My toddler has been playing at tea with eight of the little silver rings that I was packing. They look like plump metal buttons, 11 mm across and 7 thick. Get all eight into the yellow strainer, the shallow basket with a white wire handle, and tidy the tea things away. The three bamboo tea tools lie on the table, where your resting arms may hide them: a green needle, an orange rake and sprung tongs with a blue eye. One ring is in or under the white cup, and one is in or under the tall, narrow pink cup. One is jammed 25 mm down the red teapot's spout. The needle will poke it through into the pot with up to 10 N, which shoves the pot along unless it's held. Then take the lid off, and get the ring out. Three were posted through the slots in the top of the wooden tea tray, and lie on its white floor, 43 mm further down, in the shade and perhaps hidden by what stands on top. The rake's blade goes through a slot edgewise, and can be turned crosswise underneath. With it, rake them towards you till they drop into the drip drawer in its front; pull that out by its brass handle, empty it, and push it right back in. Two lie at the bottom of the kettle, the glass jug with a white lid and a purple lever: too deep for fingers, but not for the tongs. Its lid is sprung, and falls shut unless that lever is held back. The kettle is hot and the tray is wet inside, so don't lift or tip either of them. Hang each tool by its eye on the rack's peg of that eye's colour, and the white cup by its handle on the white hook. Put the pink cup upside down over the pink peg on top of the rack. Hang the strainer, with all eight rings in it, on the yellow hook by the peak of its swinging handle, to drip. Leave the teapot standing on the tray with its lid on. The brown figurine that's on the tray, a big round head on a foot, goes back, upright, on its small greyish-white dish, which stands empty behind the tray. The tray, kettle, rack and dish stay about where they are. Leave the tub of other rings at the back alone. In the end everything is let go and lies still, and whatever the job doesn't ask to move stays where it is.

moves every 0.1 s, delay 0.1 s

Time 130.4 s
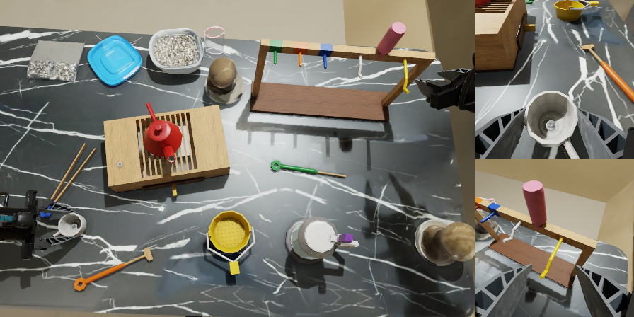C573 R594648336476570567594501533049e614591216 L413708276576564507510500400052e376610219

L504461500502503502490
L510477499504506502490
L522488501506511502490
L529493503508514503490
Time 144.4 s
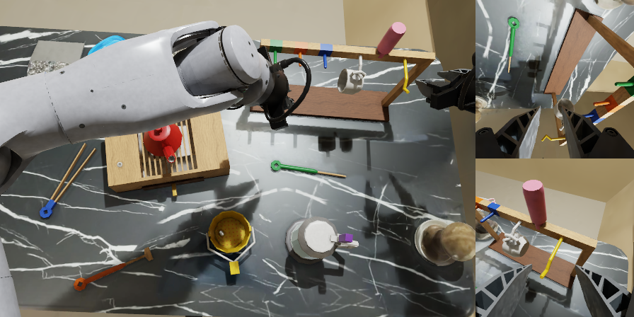C573 R594648336476570567595501533049e614591216 L530653328554581523480486597024e424590278

L463498495500501508500e483474490
L476498498500500505500e491477493
L475498497500501505500
L468500494499502507500
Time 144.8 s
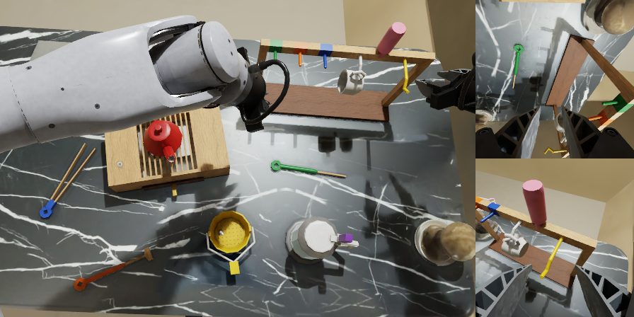C573 R594648336476570567595501533049e614591216 L518653326547585522483485597024e419582276

L461500495499501508500
L476499497500500505500e493482491
L476500497499500505500e495480491
L468500494499501508500
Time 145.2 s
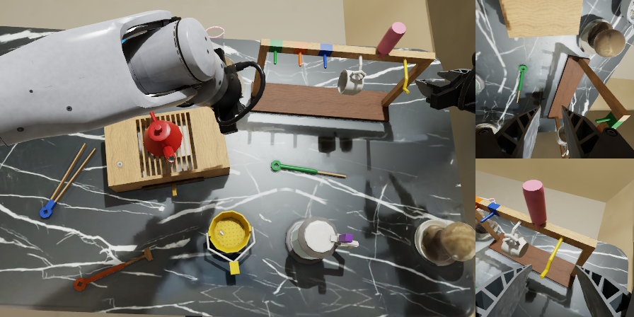C573 R594648336476570567595501533049e614591216 L507653325541589520485485598024e415577272

L462500494499500508500
L476500496499500505500
L476501496499499505500e496485491
L469502494498499507500e496481489
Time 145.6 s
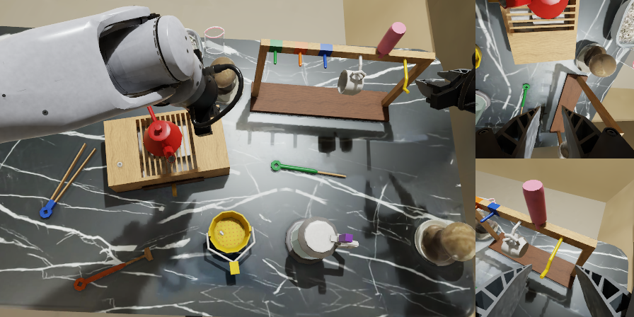C573 R594648336476570567595501533049e614591216 L495654323532593518488485598024e411572268

L463502493498499508500
L476501496499500505500
L476503495498499504500
L470506493498499506500
